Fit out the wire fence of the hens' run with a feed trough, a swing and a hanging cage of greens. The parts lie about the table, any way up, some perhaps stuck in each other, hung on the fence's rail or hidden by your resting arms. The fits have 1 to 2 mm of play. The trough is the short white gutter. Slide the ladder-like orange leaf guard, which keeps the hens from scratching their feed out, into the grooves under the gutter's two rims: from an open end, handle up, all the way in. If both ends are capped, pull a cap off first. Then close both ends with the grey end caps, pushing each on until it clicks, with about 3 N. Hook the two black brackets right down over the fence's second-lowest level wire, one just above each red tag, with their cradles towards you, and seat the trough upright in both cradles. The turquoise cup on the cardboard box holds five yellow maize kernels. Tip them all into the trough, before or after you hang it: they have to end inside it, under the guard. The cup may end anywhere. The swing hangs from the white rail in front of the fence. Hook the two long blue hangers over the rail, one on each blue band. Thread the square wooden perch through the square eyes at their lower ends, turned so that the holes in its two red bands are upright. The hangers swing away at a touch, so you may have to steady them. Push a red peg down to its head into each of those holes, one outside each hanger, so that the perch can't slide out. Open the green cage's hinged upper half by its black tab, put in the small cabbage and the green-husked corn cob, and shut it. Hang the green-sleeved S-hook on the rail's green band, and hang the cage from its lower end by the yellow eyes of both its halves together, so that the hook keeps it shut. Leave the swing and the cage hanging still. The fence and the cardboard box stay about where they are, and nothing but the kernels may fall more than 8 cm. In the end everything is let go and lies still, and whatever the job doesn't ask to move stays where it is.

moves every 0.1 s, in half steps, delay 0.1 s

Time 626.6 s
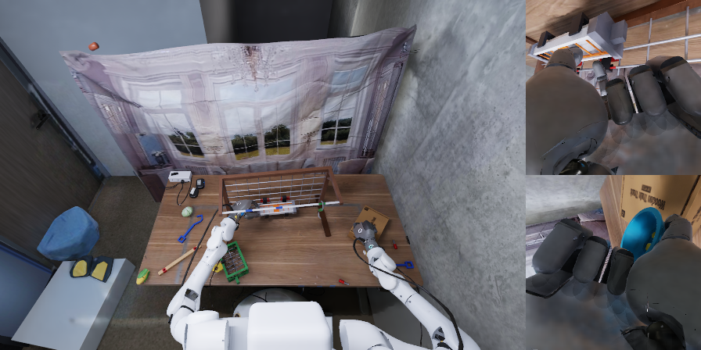C551 R619800401561566543533528410060e634729268 L482802431542589514478495598020e417765302

R500500500500500500490 L500500500500500500500
R500500500500500500490 L500500500500500500500
R496496501 L526484498
R487504495 L496492496
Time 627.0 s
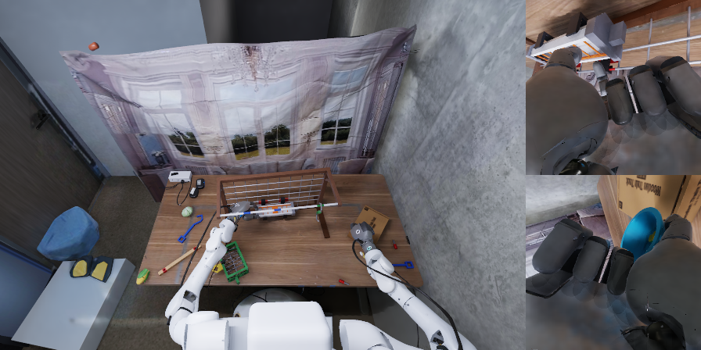C551 R614801400557569545532532411060e633730267 L481802429543589514478495597021e416765301

R500500500
hold
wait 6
L497508506
L494518511
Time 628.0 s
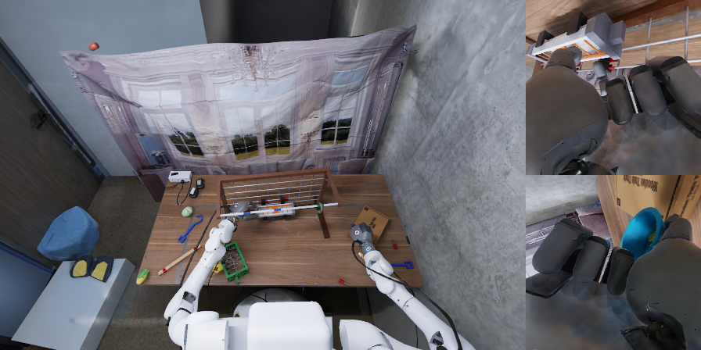C551 R614801399556569545531532411060e633731266 L480802429543589514478495597021e415765300

L488520511509500495500
L484516506516500488500
L465518480512494489500
L452516460506490492500
